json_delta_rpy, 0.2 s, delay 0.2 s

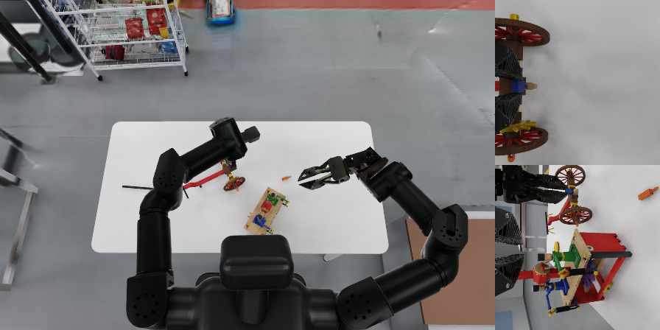R 413 -174 232, -16 85 -50, -98 -18 0, 12. L 534 92 84, 2 0 -100, -88 -48 -2, 15. Camera 29 1 1346, 37 1 -93, 1 -100 -1

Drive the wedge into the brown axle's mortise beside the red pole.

{"left": {"position": {"x": 0.7, "y": 0.4, "z": -3.1}, "grip": 0.00}}
